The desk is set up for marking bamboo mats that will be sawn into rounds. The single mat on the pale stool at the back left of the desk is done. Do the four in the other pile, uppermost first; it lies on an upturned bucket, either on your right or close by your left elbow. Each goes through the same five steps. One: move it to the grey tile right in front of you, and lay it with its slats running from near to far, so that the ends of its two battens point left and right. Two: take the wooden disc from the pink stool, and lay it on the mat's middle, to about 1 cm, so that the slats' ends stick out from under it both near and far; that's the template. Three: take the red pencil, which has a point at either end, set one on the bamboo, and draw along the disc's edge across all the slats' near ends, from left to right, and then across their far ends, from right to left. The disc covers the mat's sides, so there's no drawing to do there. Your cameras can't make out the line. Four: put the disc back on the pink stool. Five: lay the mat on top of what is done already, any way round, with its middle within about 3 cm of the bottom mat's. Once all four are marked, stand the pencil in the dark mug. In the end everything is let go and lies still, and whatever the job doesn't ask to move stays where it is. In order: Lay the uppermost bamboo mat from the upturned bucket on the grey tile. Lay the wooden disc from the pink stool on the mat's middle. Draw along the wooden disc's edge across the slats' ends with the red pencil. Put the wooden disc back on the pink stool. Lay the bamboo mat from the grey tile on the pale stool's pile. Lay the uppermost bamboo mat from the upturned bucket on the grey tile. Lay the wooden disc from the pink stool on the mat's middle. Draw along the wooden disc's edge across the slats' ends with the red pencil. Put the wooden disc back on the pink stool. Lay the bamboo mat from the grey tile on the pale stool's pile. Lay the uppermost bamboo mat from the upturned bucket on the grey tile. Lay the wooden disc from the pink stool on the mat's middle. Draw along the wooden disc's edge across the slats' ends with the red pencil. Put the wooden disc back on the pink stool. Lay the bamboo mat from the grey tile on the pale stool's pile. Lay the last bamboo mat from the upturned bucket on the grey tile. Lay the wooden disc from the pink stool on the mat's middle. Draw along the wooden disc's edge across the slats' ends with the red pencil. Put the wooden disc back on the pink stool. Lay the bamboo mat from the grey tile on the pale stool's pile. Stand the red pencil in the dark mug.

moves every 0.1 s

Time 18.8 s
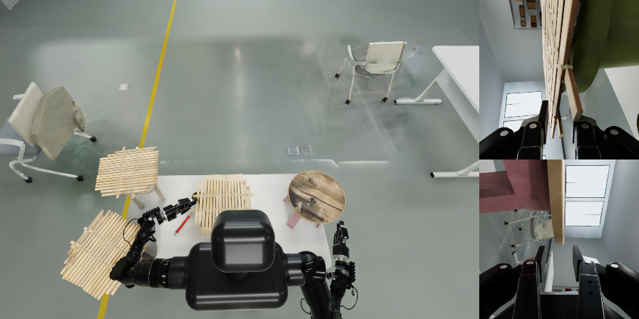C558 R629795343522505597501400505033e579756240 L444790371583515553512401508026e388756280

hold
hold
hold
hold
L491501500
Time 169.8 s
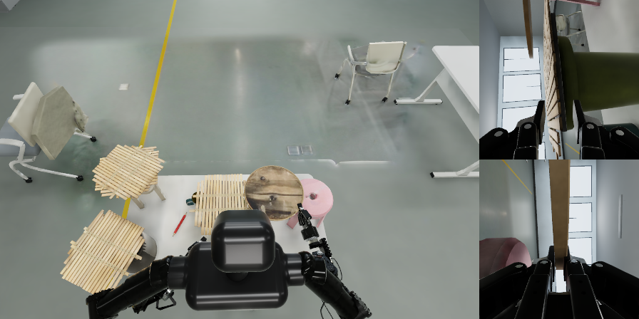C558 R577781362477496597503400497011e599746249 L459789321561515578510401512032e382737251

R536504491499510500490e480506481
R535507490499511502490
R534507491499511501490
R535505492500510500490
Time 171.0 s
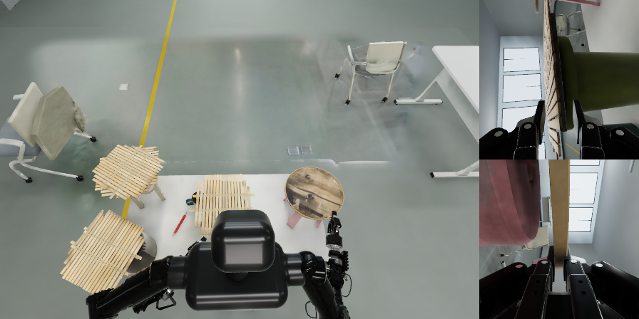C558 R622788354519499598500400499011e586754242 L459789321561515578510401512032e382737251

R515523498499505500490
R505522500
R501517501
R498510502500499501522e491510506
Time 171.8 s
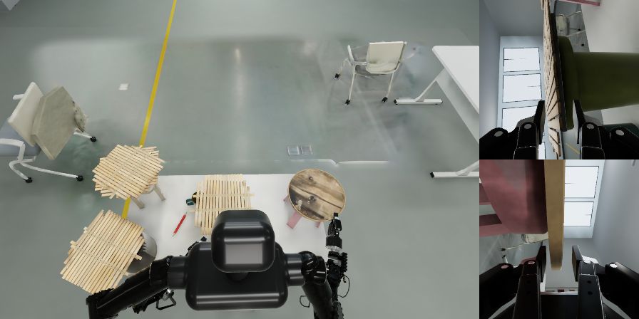C558 R624794354522499598500400499031e583759246 L459789321561515578510401512032e382737251

R499505500
R499504500
R503502494
R505501490
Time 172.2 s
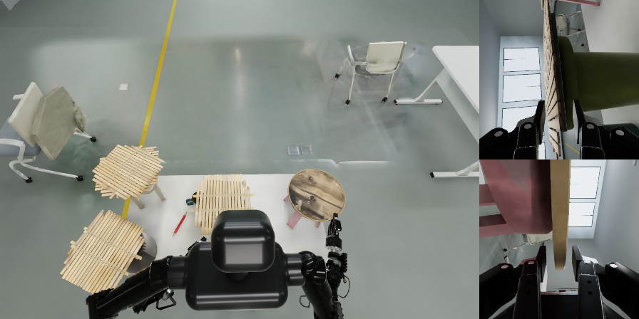C558 R624795353521500598500400500031e583759246 L459789321561515578510401512032e382737251

R508501487
R506501491e491503498
R505500493e489505499
R503501494
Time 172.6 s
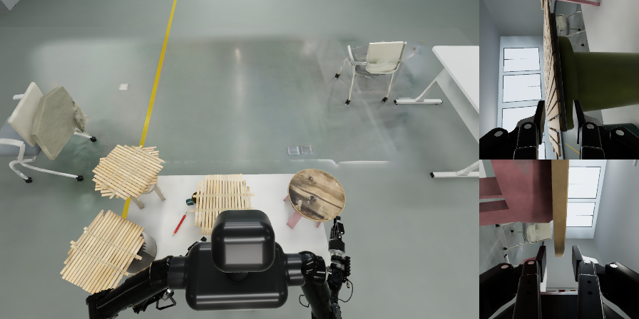C558 R627795349521500598500400500031e581759244 L459789321561515578510401512032e382737251

R503499494
R504499493
R504499492e493502498
R504499493e492503499
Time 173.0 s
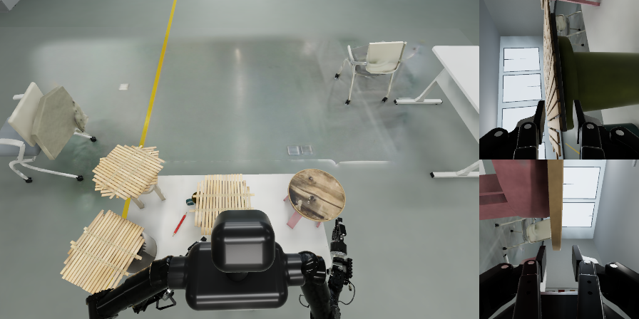C558 R628794347521500598500400500031e579759244 L459789321561515578510401512032e382737251

R502501496
hold
hold
hold
L500499507502500498500
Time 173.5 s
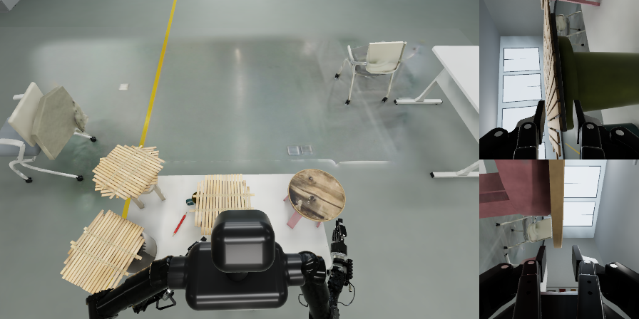C558 R628795346522500598500400500031e578760243 L459789321561515578509401511032e382737251

L500499515505500496500
L499499519504500498500
L500499518e505508496
L500499510501500500469e505504494
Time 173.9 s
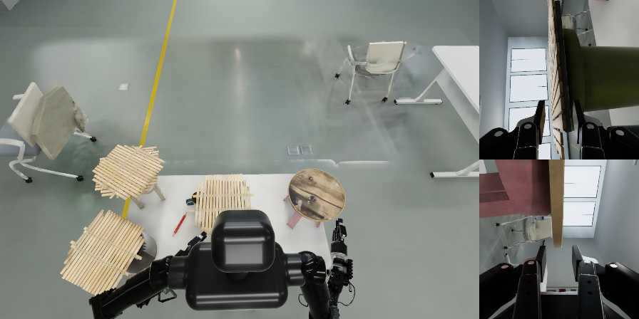C558 R629795346522500598500400500031e578760243 L459789327562510578507401507032e384741251

L501500501500499499469
L501501499500500499480
L500500500499500500493
L500500500499500500493
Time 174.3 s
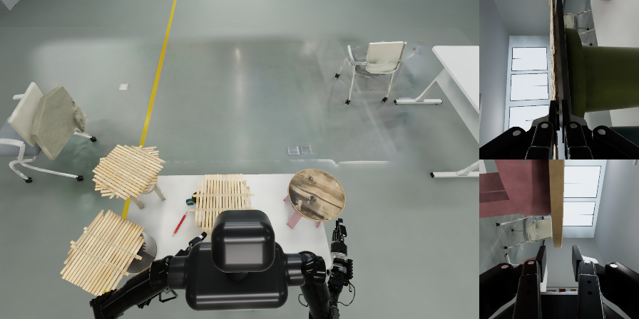C558 R629794346522500598500400500031e578760243 L459788328561510578506400507008e384741250

L500501500500500500493
L500493500
L500485500502500499493
L500477500503500498493
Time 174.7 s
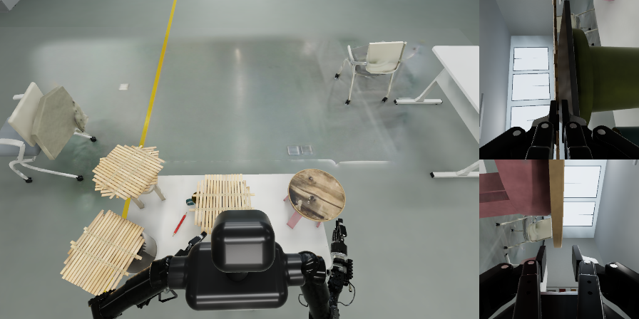C558 R629794346522500598500400500031e578760243 L459785328561508579505400506008e384739250

L499475500503500497493
L500475500503500497493e501489490
L500479500503500498493e503491487
L501488498
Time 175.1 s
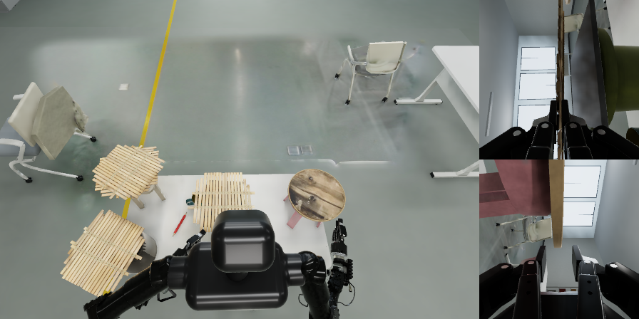C558 R629794346522500598500400500031e578760243 L459777328561504579503400503008e383736248

L500495499
L500497500
L501497501
L501497501
L501497501
L501497501
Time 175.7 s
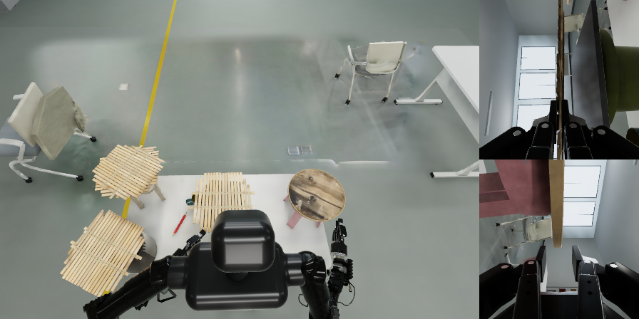C558 R629794346522500598500400500031e578760243 L459776327561504579502400503008e383735247

L500498501
L500498500
hold
hold
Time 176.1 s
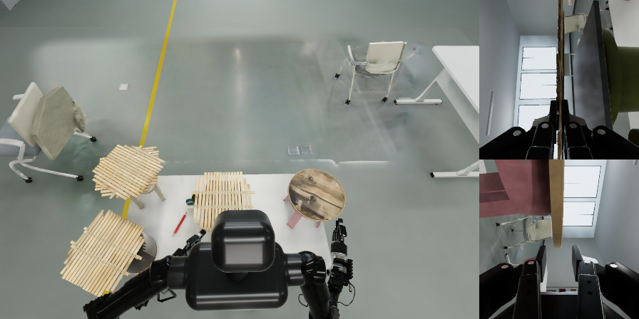C558 R629794346522500598500400500031e578760243 L459776328562503579502400502008e384736247

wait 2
L493500511501495500494
L487500521502489499494
L480501527503485499494
L477502528503484498494e520521484
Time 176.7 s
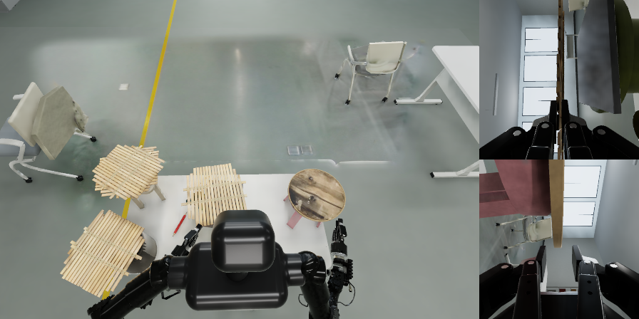C558 R629794346522500598500400500031e578760243 L452776336549500587501400499008e387740245

L474502527502484498494e522521483
L473504524501484498494
L471505522501484499494
L471505522501485499494
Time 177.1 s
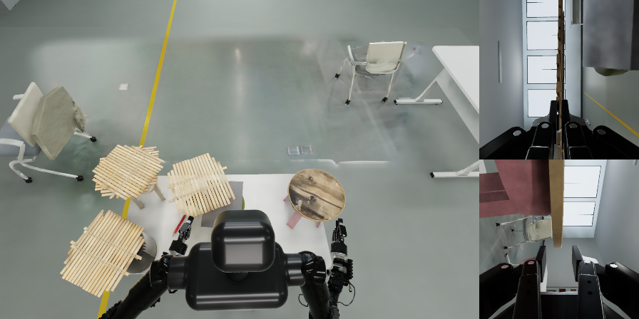C558 R629794346522500598500400500031e578760243 L440777345528497596500400496008e394747241

L470504521501486499494e520517492
L469504521500486500494e522517492
L469505518499486499494
L468505518500487499494
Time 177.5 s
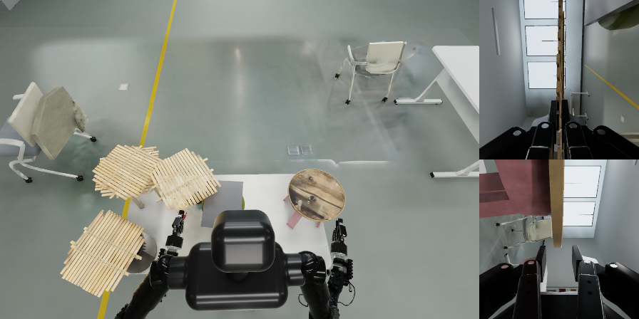C558 R629794346522500598500400500031e578760243 L427778353509496600501400496008e400753239

L468503519500488500494
L468503519500488500494e514516504
L469502518500488500494e515516504
L469503517500488499494
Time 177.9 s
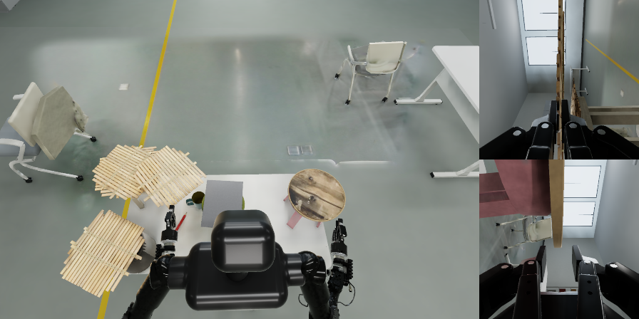C558 R629794346522500598500400500031e578760243 L413779360492497600502400497008e405759242

L468501518500489499494
L468500518501490500494
L468499518501490500494
L468500518500490499494
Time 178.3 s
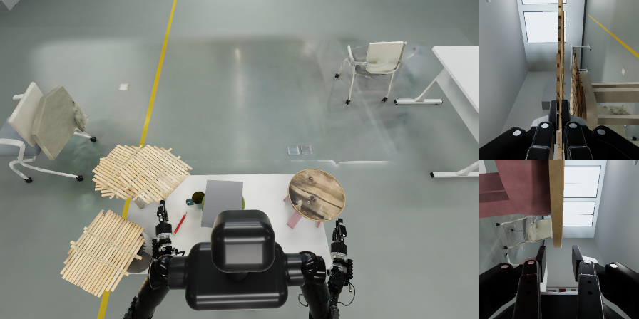C558 R629794346522500598500400500031e578760243 L401780365479496598502400497008e406763246

L468498518500490500494e509514515
L468498518500490500494e511515517
L469499518500490499494
L469499518500489499494
